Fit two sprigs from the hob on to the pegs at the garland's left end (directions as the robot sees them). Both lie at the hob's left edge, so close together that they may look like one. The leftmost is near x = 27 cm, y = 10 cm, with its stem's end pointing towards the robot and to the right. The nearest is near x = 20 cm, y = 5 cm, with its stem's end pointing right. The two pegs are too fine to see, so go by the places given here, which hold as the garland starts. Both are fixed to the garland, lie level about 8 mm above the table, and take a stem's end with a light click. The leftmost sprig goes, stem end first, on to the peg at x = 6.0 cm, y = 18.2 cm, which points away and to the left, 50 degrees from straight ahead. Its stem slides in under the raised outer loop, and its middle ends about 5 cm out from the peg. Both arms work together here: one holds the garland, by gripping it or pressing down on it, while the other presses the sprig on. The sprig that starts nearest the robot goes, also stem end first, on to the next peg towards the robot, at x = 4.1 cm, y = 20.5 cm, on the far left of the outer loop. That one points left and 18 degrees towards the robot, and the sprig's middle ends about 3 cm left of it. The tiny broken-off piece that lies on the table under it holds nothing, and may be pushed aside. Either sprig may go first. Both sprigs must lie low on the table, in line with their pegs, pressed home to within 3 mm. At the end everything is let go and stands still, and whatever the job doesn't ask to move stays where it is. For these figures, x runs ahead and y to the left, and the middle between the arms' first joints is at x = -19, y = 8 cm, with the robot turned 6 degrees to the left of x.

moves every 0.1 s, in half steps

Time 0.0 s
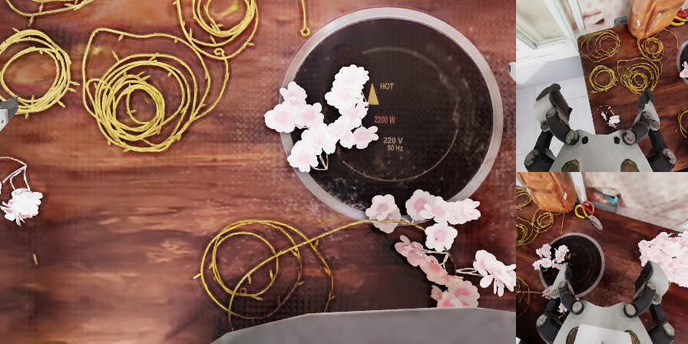C581 R589707318473555579594499533121e622685192 L419708307518559579597501477120e427697186

R493506490494500500491 L526508498498514506500
R487510479488500501491 L550516495497528512500
R480510473484498501485 L560520494497534514500
R478512471484498501489 L560522494497536514500
R478512473484498501484 L560522494497536514500
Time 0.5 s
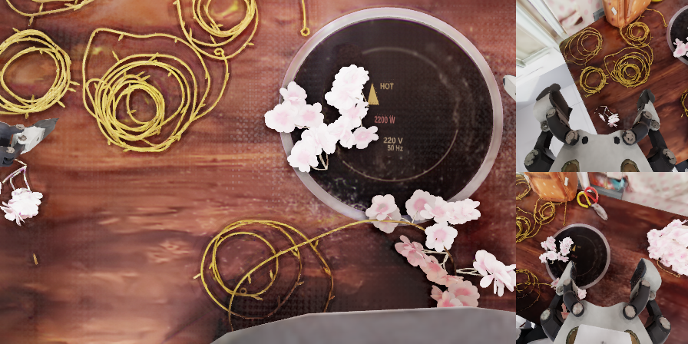C581 R586710312472564571594504533102e623684192 L432712305531563571587511452120e422696187

R478512473484498501489 L560520494497534514500
R480510473486498501484 L560520494497534516494
R480510473486496503489 L560520496497534516494e457480521
R480512473484498503484 L560518496497534514493e450476525
R480512473484498501489 L558520492495534516500
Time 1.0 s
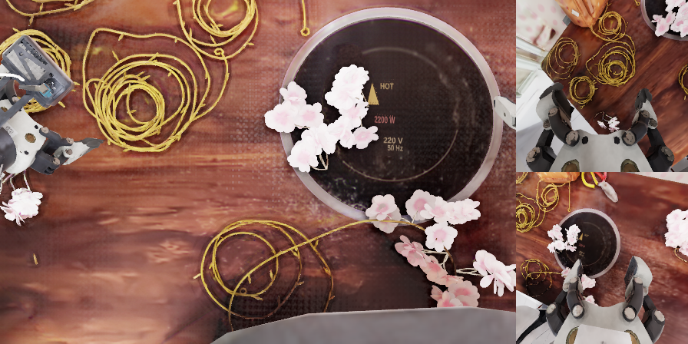C581 R582714305471573562594510533081e624684193 L446717304541569559569519430114e415692190

R478510473484498501485 L560520494495534516495
R480510473484498501489 L560520496497536514500e463474543
R478510473484498501484 L558520496497536514494e457468545
R478510473484498501489 L554522492497534516500
R478510473484498501484e521476515 L560518494497534516495
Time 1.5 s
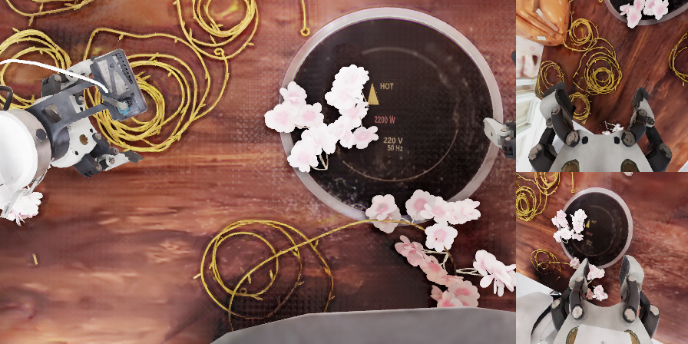C581 R576717297469582548593517532055e625682196 L462723302548578541537524410106e409687203

R480510473486498501489e527468514 L560518496497534516500e486476559
R482512473486496499484 L562518496497536514495e484470563
R480512471484498501489 L554520494497536516500
R480512473484498503484 L558518496497534514495
R480512473484498501489e523468520 L562518496497534514500e511476567
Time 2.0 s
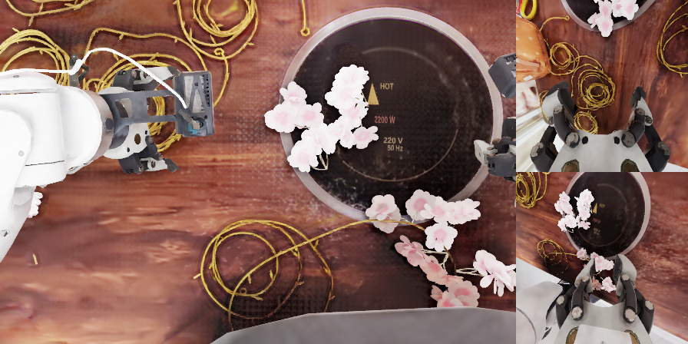C581 R571721290467587535593523530032e628678199 L478728300547585523504524403099e410682218

R482512473484498501484e528460524 L562518496497534514495e495452578
R486512473484498499489 L554518496499534516500
R484514473482498501485 L552520499499534518495
R480512473484498501490e512478523 L558520496497536516500e518430593
R480512475484500501486e516472523 L556518498497536516495e528420594
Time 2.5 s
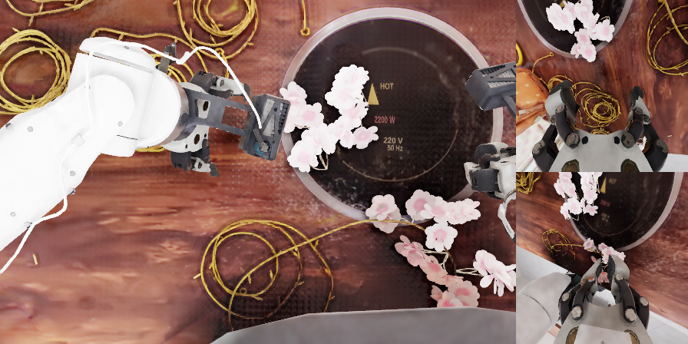C581 R566724282465591521592529527006e632673205 L494733298541591506471520406092e413669238

R486514473484498499490 L550518501499534518500
R484514473484498501500 L552518501499534518494
R480512473484498501500 L554520498499536518500e573416579
R478512473484498501500e508482524 L548522501499536518495e589414572
R480512473484498503500e510476525 L546524503499534518500
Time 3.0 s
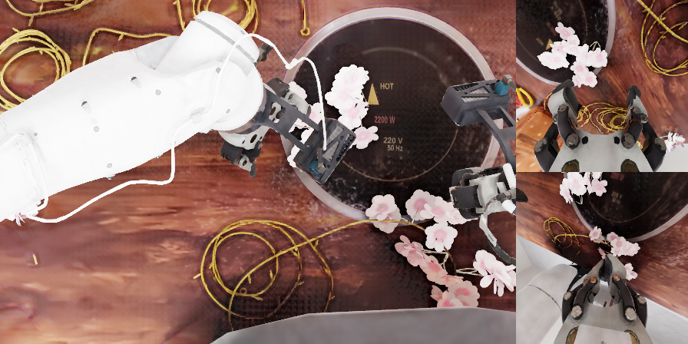C581 R562727275464593508591533524000e632671209 L508738296530595493443512419086e428651257

R497508486490500499500 L522514507501520514500
R493506488492500499500 L520514505501518512500e564462522
R489506485490500501500 L526518502501520510500e577462519
R487508483490500503500e505484516 L530516500501522510500
R491504491e511474515 L510510505501512508500
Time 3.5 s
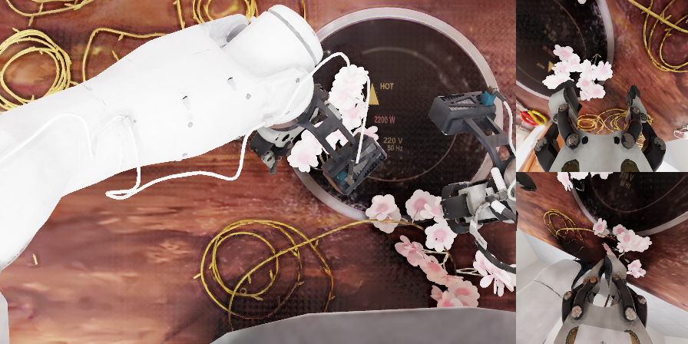C581 R559730271463593499591536521000e633669213 L516742296518598488427505432084e448642263

R502504494496498498500 L510508503500508506500
R497504492 L514510501500510506500e550482501
R493504492496500500500 L516510499500512506500e552482501
R493504492494500500500e503488514 L508508503500510506500
R494502494e505484516 L508506503500506504500
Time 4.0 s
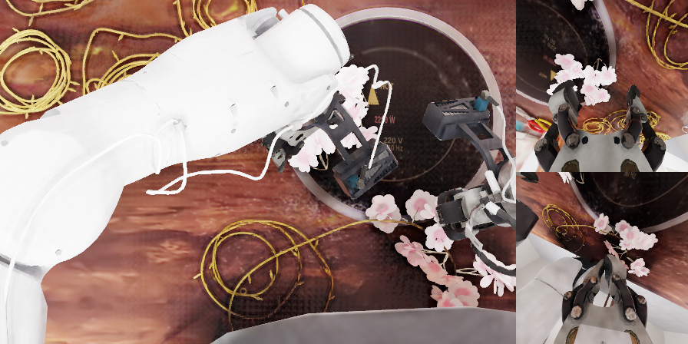C581 R558731268463593495591537520000e634667215 L519744296513598486421502438084e459640262

R500502498498500498500 L510506501500506504500
R498502494 L510508497500508504500e542488495
R496502494496500500500 L512510497500508502500e544486493
R496502496 L500504506502506504500
Re505488508 L496502506
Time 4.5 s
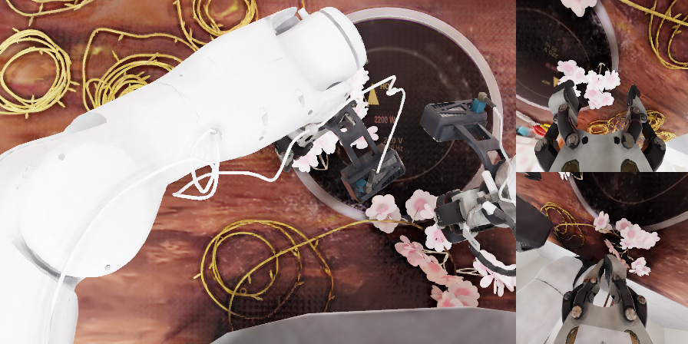C581 R557731268464593493591537520000e634666216 L521746295511598485418500443084e466638261

Re506486506
R504500502
hold
hold
hold
hold
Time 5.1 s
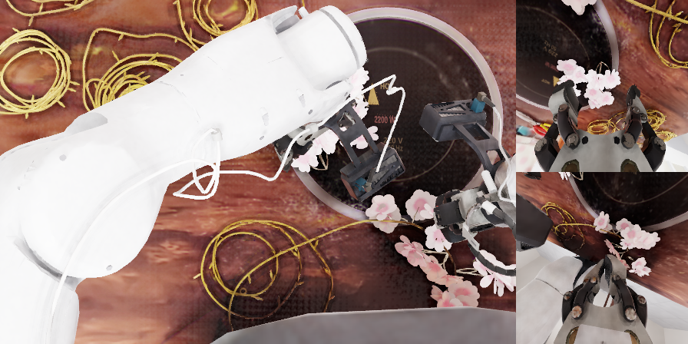C581 R557731268464593493591537520000e634665217 L521746296510598485418500443084e466639261

hold
hold
hold
hold
L500516498
L500532498
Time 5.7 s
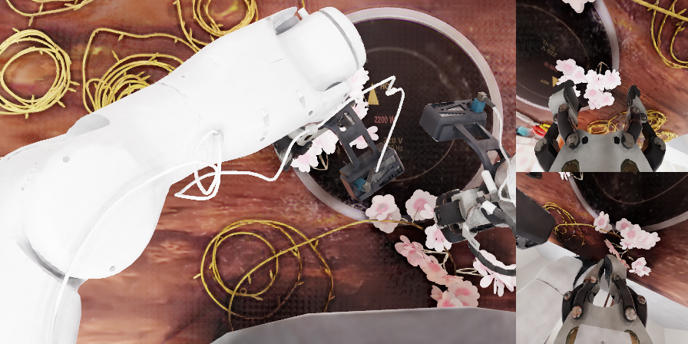C581 R557731268464593493591537520000e634665217 L521748296510598485418500443084e466640261

L500536496
L500528498
L500516500
L500514500
L500514500e518504495
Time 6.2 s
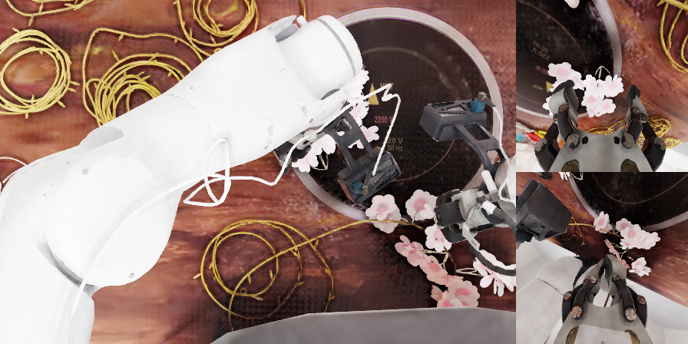C581 R557731268464593493591537520000e634665217 L522753296511598485418501442084e469644260

L500516498e518506493
L494520496
L494524494
L493526492
L495528488
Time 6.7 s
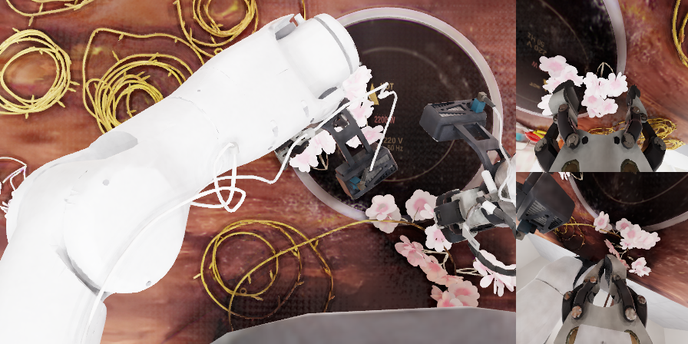C581 R557731268464593493591537520000e634665217 L521755297510599486418501442084e471645259

L503518482496502500491
L502504494498500500491
L498500502500498500482
L500500500500500500482
L500500500500500500482
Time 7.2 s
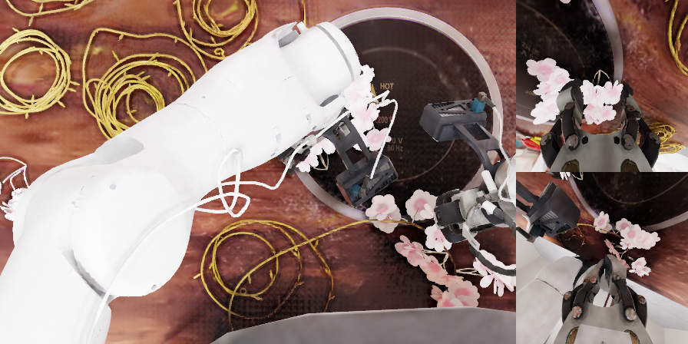C581 R557731268464593493591537520000e634665217 L521757296510598485418500443062e471647258

L500500500500500500482
L500500500500500500482
L500500500500500500491
L500500500500500500491
L500500500500500500491
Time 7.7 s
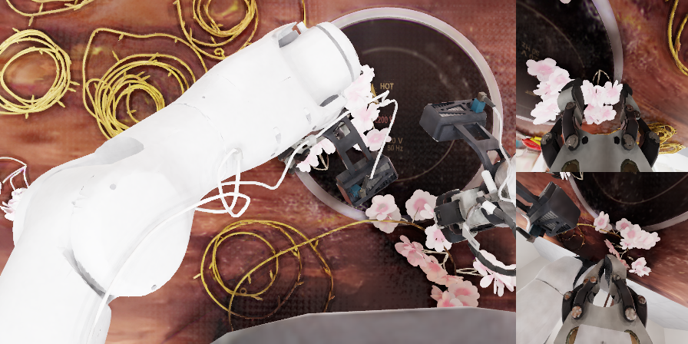C581 R557731268464593493591537520000e634665217 L521757296510598485418500443061e471646259

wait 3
L496470496500496500490
L492442495500494500490
L492450501
L479462485500488500490
Re504486506 L464462468500476500490
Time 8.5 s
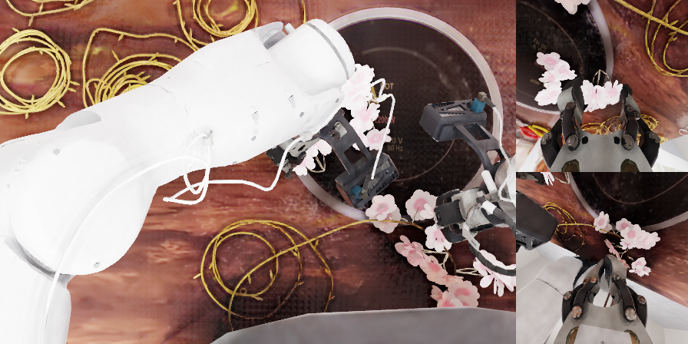C581 R557731268464593493591537520000e634665217 L519748293511598485422499437061e464637262

Re506484506 L449470463500472500490
L447484455500474498490e442444506
L453494459500478500490e458454501
L443496464500480504490
L443498458500474500490
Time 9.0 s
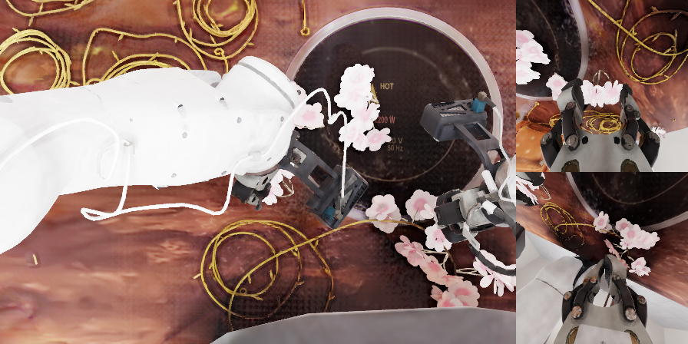C581 R557731268464593493591537520000e635663217 L506744282515598490442500419061e448625263

L449498461500478500490
L449498459498478500490
Re504486506 L447498457498474500490
Re504486506 L449498461500476500490
R474506498 L451498459500478500490
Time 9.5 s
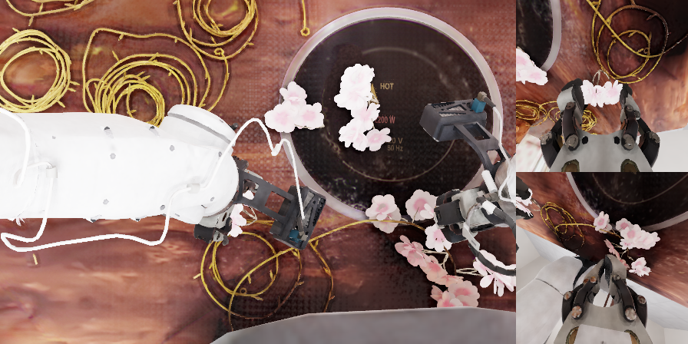C581 R557731268464593493591537520000e635662218 L494744273517598493459500409061e435621262

R441512494 L445498456498474500490
R435512488 L449498459498476500490e437504480
R435512490 L455498463500478500490e438506478
R431514491 L459498459500476500490
R425514489 L453500455498476500490
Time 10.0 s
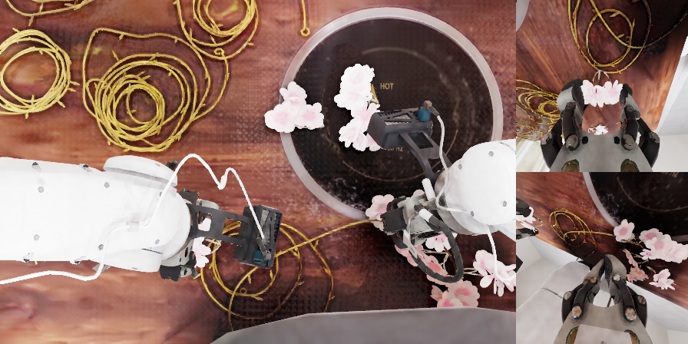C581 R541735266464593493591537519000e627672225 L481744262519598497482500402061e420621256

R453508493 L468500474498486500490
R453508493 L468500476498486500490
R442514496 L460500471500480500490
R425516489 L449504459500476500490
R454510495 L470502474500486500490e460508475
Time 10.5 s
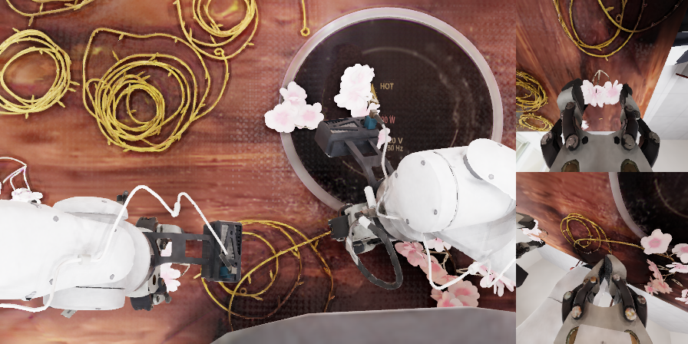C581 R528738265464593493591537518000e618679230 L472744255519598500498500400061e411621251

R460520495e475510522 L476514478498486500490e469520480
R456534497e467516522 L476526478500480500490
R455532489 L474528474498482500490
R474534496 L485530481498490500490
R488536497 L493534490
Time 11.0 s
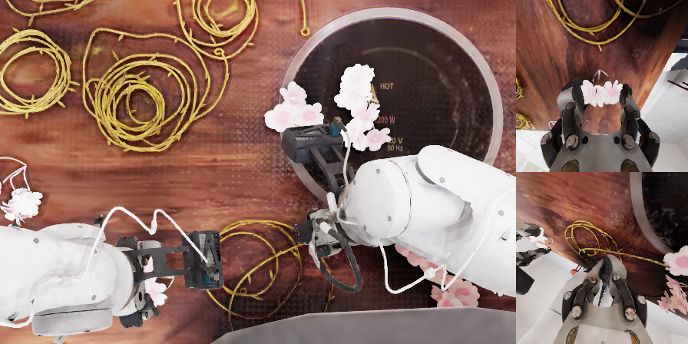C581 R518744264463593493591538519000e611684233 L467750251519598502511500401061e405626248

R494534494 L496532494500496500490
R494528494 L496526496
R496522496 L498522496
R498514496 L500512498
R500512498
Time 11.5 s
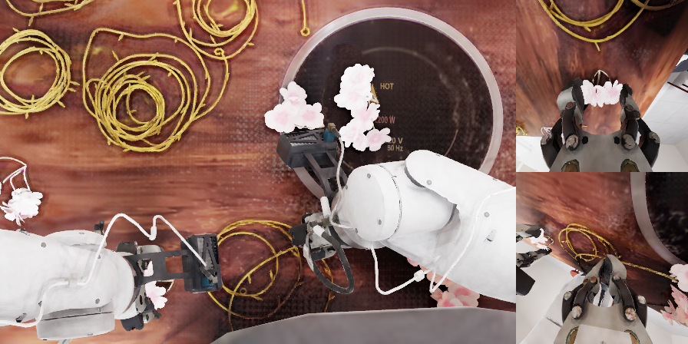C581 R517750264463593493591537519000e609686232 L466756250518598502512500401061e406630249

R500514498
R500512496e495508492
R502512496e495510490
R502512496
R504516496
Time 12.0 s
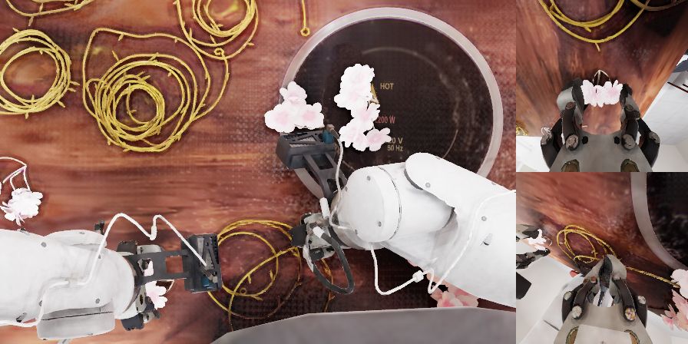C581 R517752264462592493590538519000e609688230 L466756250519598502512500401061e406631249

R506514496
R508514493
R508512493
R508512493
R508512493
R508512493
R508512493
R508512493
R508512493
R508512493
R508512493
R508512493
R508512493
R508512493 L508502503
R508512493 L516504507502500498490
R508512493 L521502509
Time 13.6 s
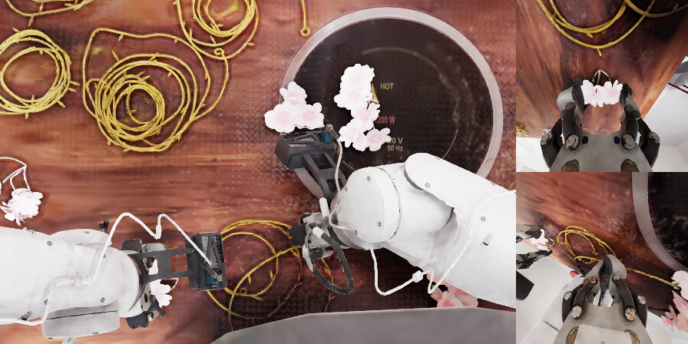C581 R517752264462592493590538520000e608688230 L468756251519598503512501401061e408631250

R508512493 L522500507
R508512493 L520498507
R508512493 L516498505
R508512493 L518498507
R508512493 L520496507
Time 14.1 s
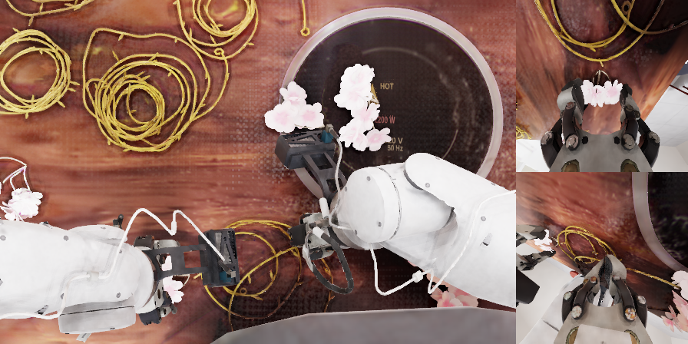C581 R517752264462592493590538520000e608688230 L472756252519598503512501401060e410633251

R508512493 L518498505
R508512493 L516498505
R508512493 L514498505
R508512493 L510498503
R508512493 L506498502
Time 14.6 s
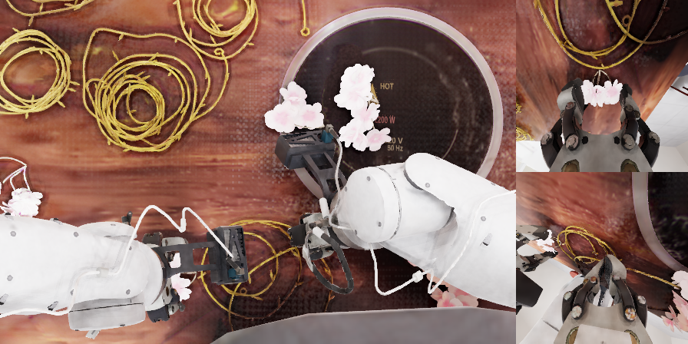C581 R517752264462592493590538520000e608688230 L474756252519598503512501401060e412633252

R508512493 L504498502
R508512493 L504498502
R508512493 L504498502
R508512493 L504498502
R508512493 L504498502
R508512493 L504498502
R508512493 L504498500
R508512493
R508512493
R508512493
R508512493
R508512493 L500500500500500500514
R508512493 L500500500500500500511
R508512493 L496498498500500500507
R508512493 L490498497
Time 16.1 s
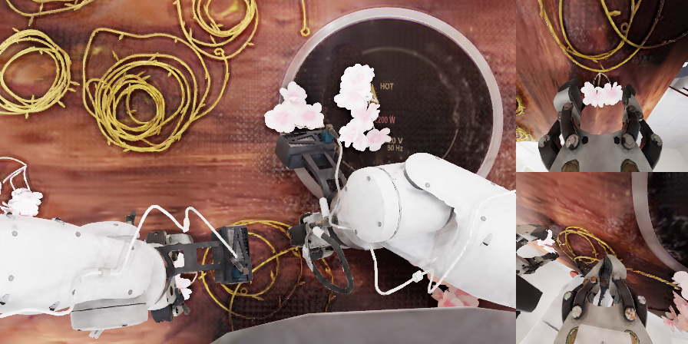C581 R517752264462592493590538519000e609688230 L476755253521598503512501401070e412632252

R500504496 L488470503500500504500
R494494498 L486444507
R510470501 L497448522502506504500
R528446506 L508466532502510504500
R531450512 L508478530502508504500e504490502
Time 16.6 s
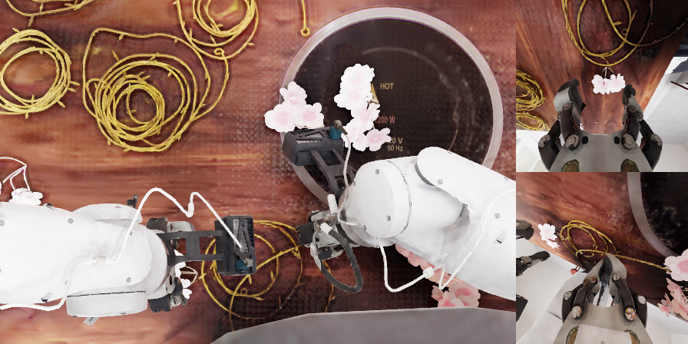C581 R519747264463593492591537519000e610686231 L476746256519598503507502400070e411626252

R543460511 L515490539504508504500e515500509
R557464506 L525500550504512506500
R565464510 L532504556502514506500
R567470508 L532504558502514506500
R571478507 L532504558504512506500
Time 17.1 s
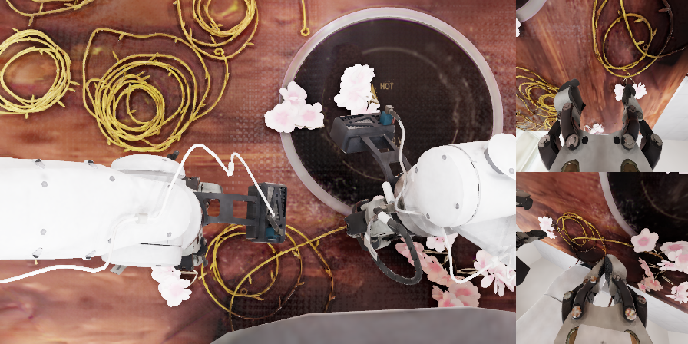C581 R535737266463593493591538519000e622677227 L485744270516599504494505400070e420626257

R573482507 L534506558504512506500e539518517
R542488503 L516506535502508506500e521516509
R542488503 L516506535502508504505
R556484500 L525506546502512506505
R573482507 L534504560504512506500
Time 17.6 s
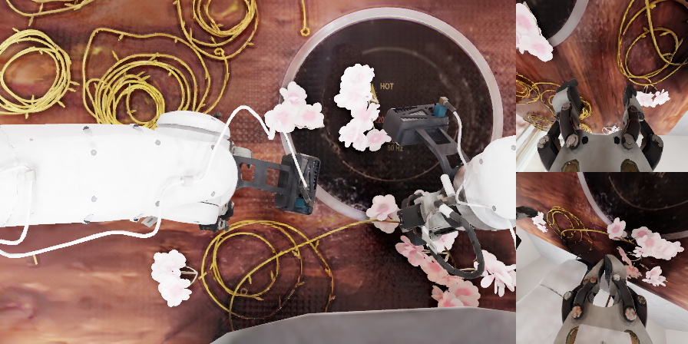C581 R549733267463593492591537520000e630669222 L493745281513599506483508402074e430628261

R542488503 L519504537502508504500
R514496501 L517504537502508504500
Re505484508 L525506550502512506500
Re505484510 L534506560504514506500e545526509
L534506560506514506500e544528505
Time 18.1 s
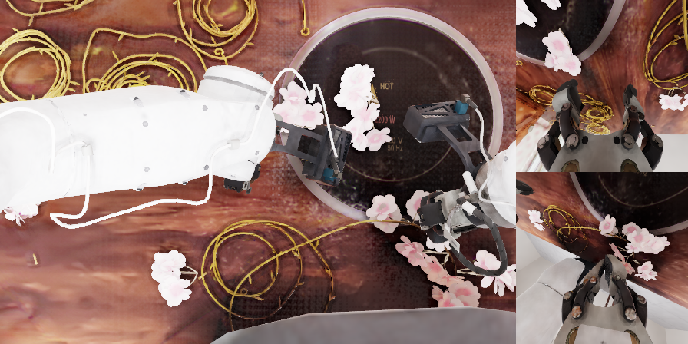C581 R553733268464593493591537519000e633664220 L501745292511599507473510404075e439631263

L534506558504512506500
L532506554504512506500
L517504537502506504500
L510506527502504504505
L510506529502506504505
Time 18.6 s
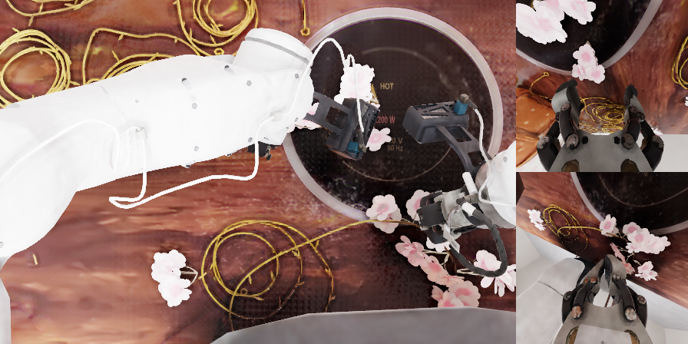C581 R553732267464593493591537519000e634664221 L509745304508599509463512408078e451635263

L512504527502506504500
L506504524502504504500
L503506518
Re502490506 L499506514500502504500
Re503490508 L499506514
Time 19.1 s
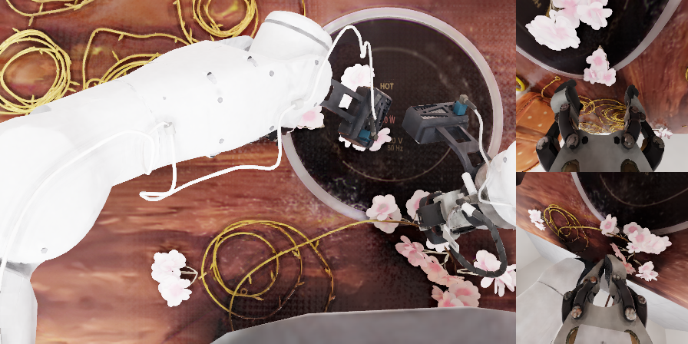C581 R553732267463593493591537519000e634663221 L512746309507599510459512410079e456638263

L499504512500502502500
L499504512500502502500
L497504512500502504500
L497504508
L494504504
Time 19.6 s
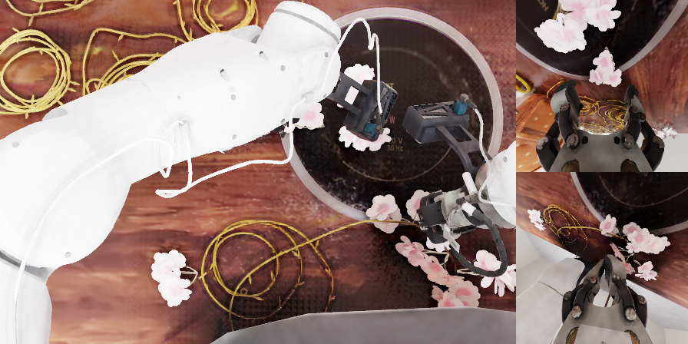C581 R553732268464593493591537520000e634662221 L514746311507599510457512410079e459639263

L492506503
L490506503
L490504501
L490504501
L490504501
L492502503
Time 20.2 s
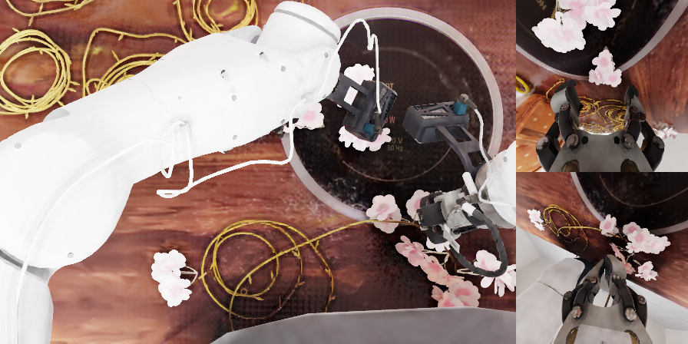C581 R553732267464593493591537519000e634662221 L513746311506599510457512411079e460639262

L494500502
L496500500
hold
hold
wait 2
L500516500
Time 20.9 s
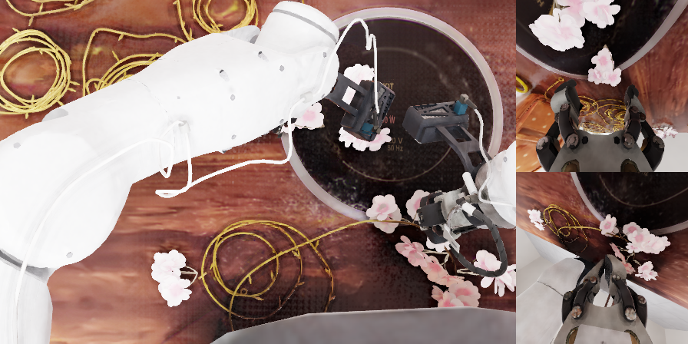C581 R553732267464593493591537519000e634662221 L513747312506599510457512410079e460640262

L502530502
L504534498
L506526496
L504514496
L506512496
